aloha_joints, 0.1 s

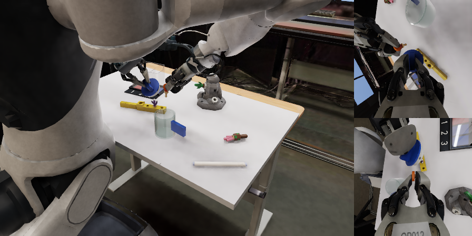R joints 9 -56 -40 -90 -8 -47 16, 360 -32 112, -27 65 -71, 96 17 -21, 5. L joints 5 -42 29 -125 76 -13 -22, 326 32 121, 27 -60 -75, -66 45 -60, 12. Camera -253 -539 490, 67 52 -53, 61 -79 0
[0.081, -0.735, 0.504, -2.181, 1.326, -0.225, -0.393, 0.10, 0.160, -0.981, -0.701, -1.567, -0.140, -0.817, 0.272, 0.04]

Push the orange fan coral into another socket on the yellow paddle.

[0.110, -0.730, 0.486, -2.167, 1.180, -0.244, -0.371, 0.00, 0.039, -1.036, -0.630, -1.421, -0.426, -0.895, 0.110, 0.00]
